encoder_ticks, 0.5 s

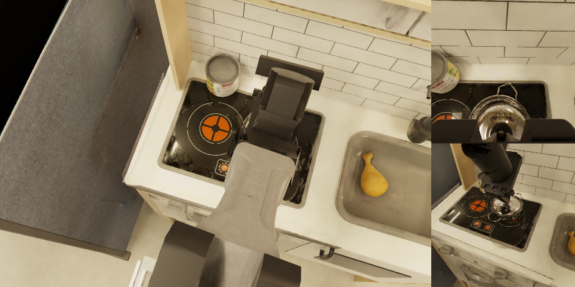R joints -3 104 55 -3 -1 -3, 402 -18 130, 61 -1 -79, 0 -100 1, 11. Camera 149 -3 819, 29 10 -95, 30 -96 -1
2014,3234,2668,2016,2031,2019,11

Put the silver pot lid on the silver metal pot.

2016,3236,2669,2035,2030,2022,6
